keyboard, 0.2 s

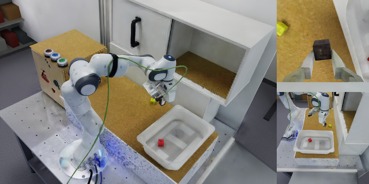R 207 1048 1140, -1 100 0, 41 1 -91, 33. Camera 1202, 4 65 76, 100 -6 0

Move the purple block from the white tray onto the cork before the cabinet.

> a24 f3 w15 x33
